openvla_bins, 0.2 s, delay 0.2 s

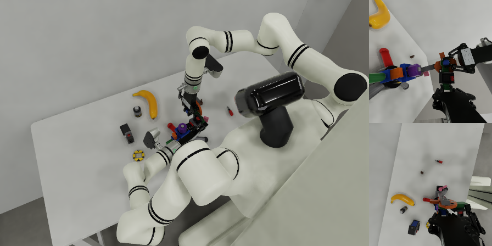R 13 -46 1008, -8 54 84, 59 70 -39, 18. L 70 15 999, 70 -50 51, 28 -46 -84, 22. Camera 1035, 0 -56 -83

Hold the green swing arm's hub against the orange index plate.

129 127 129 126 126 129 0 128 128 128 128 128 128 0
